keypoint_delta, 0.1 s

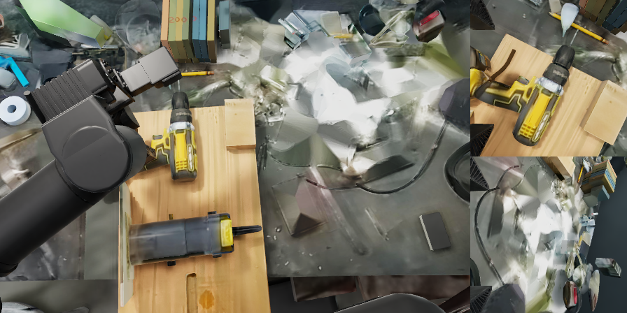R 439 642 179, -45 62 65, 83 2 55, 108. L -181 678 261, 7 98 17, 52 11 -85, 108. Camera 824, 0 96 30, 100 0 0

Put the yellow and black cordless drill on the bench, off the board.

L519514501472500473500508488
